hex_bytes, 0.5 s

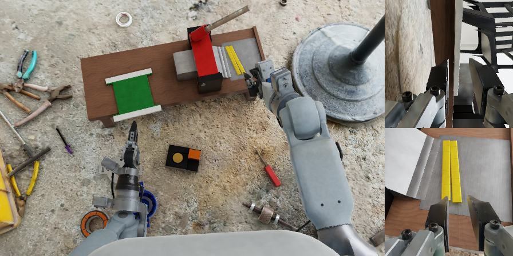R 163 1018 481, -30 66 69, 92 0 40, 19. L -167 1054 330, 6 0 100, -1 -100 0, 20. Camera 1197, 0 96 29, 100 0 0

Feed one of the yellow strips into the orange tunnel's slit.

70A7F78DA7FD7FA7FFCF07FC7FF801800800800CDB
